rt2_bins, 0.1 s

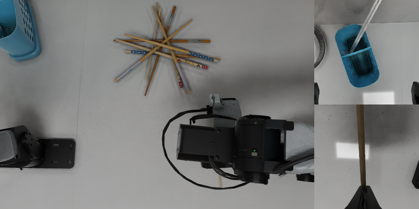R 14 -120 82, 0 1 -100, 8 -100 -1, 3. L 278 352 294, 45 -2 -89, -2 -100 1, 98. Camera -2 6 712, 18 1 -98, 2 -100 -1

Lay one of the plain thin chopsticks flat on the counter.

0 120 124 121 128 129 128 255 128 128 128 128 128 128 0
